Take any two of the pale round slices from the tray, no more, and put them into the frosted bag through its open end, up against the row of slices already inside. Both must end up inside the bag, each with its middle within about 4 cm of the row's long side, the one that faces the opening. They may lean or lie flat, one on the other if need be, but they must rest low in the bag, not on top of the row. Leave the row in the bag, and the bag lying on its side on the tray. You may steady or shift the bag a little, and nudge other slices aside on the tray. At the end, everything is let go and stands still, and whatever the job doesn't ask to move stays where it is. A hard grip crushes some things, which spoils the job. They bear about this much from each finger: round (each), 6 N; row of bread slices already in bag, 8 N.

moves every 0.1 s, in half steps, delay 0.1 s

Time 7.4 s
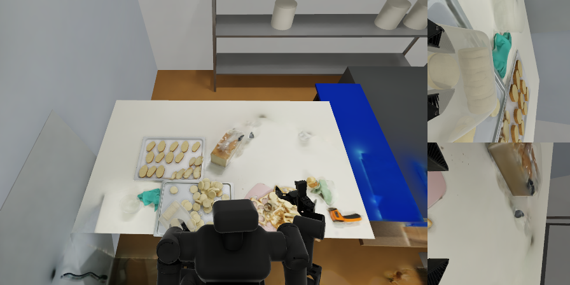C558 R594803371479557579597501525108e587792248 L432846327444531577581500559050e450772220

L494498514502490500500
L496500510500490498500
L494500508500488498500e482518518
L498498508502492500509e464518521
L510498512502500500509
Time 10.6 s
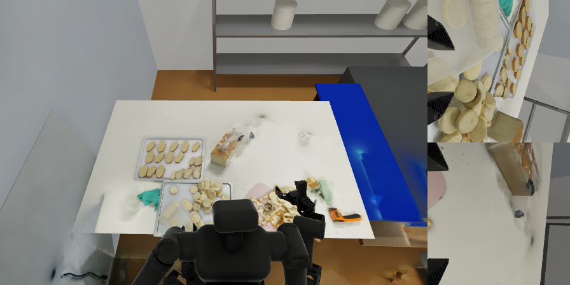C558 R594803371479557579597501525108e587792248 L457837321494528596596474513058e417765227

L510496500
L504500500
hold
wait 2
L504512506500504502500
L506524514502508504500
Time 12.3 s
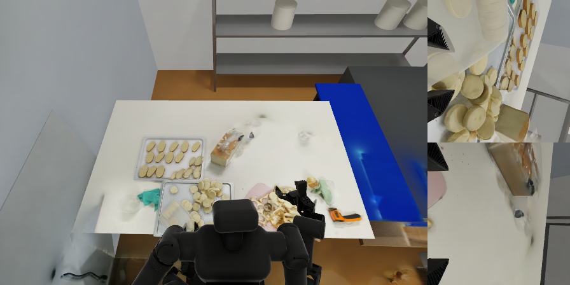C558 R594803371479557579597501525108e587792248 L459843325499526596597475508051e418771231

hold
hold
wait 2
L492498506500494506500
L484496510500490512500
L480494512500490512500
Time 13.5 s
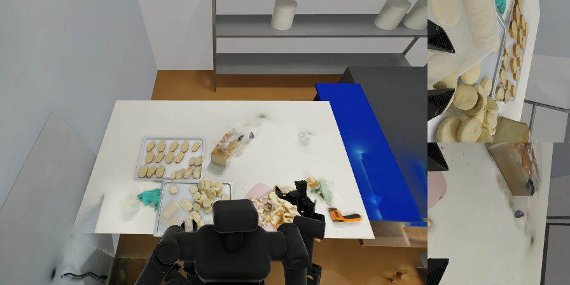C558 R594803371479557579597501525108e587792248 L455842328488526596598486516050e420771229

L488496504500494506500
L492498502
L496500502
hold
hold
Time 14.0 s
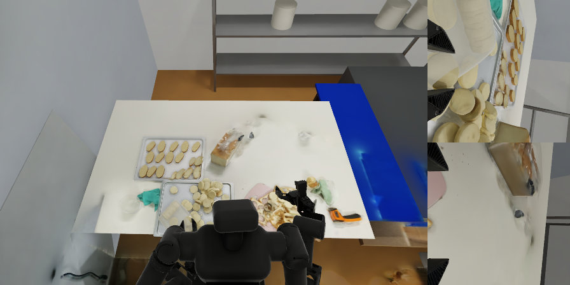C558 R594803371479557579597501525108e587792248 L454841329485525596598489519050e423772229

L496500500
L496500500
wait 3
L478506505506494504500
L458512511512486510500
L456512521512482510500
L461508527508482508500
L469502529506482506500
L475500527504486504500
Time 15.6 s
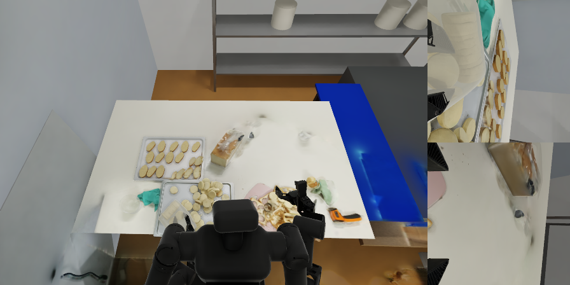C558 R594803371479557579597501525108e587792248 L440844337462514591592496539050e432781233

L494500510502496500500
L492500510502494502500
L496500508e494508512
L496500504500500500509e484502512
L498500500500502500509
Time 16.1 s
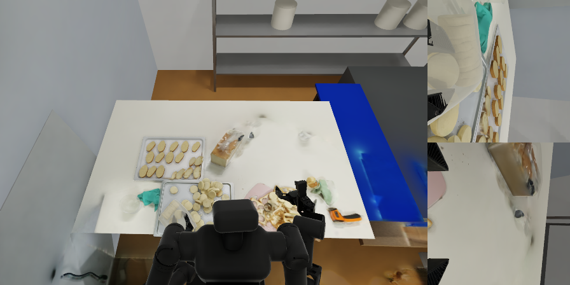C558 R594803371479557579597501525108e587792248 L438844339458513590590496543050e433782234

L500498498500500500507
L500500500
hold
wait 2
L512498482498500498500
L525496463496498496500
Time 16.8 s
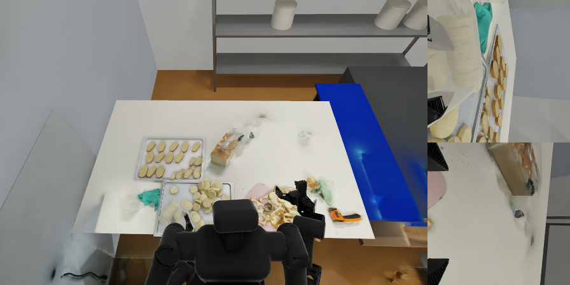C558 R594803371479557579597501525108e587792248 L438843338458513590590496543058e432781233

L535498447494496494500
L539498441494494492500
L535490439494498494500
L531484441492504496500
L515490464494504498500e480480488
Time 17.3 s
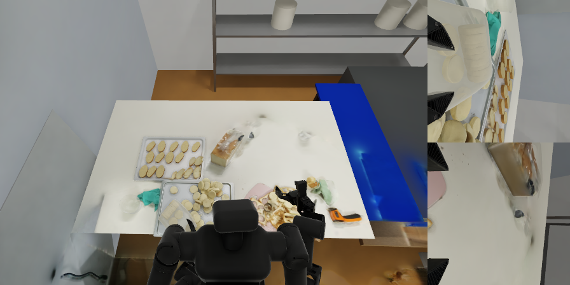C558 R594803371479557579597501525108e587792248 L446841324457520588589495544058e432775227

L507478472494514502500e450464489
L505460470494528506500
L507450462484528502500
L511448466478524498500
L510464480486512498500
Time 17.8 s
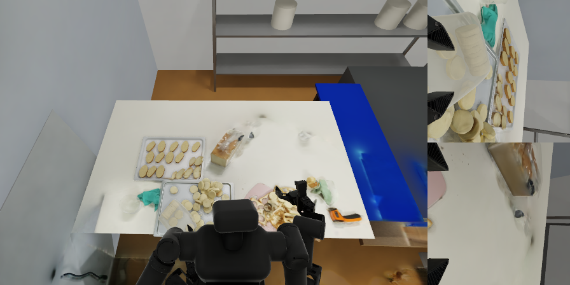C558 R594803371479557579597501525108e587792248 L448832317474529592596500528058e420763223

L502488492
hold
hold
hold
hold
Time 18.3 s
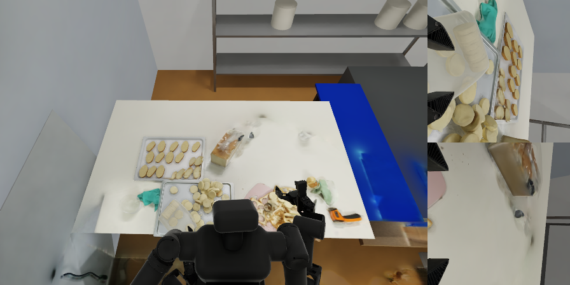C558 R594803371479557579597501525108e587792248 L449830316475531592596500526058e415757223

hold
hold
hold
hold
hold
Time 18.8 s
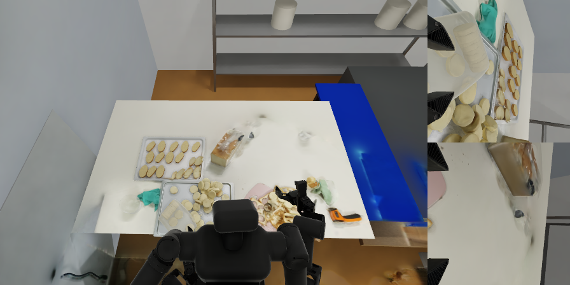C558 R594803371479557579597501525108e587792248 L449830316475531592596500526058e415757223

hold
hold
hold
hold
hold
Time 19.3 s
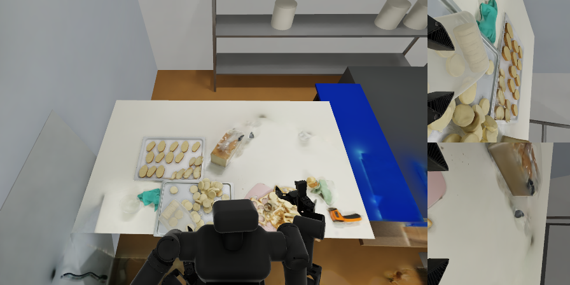C558 R594803371479557579597501525108e587792248 L449830316475531592596500526058e415757223

done
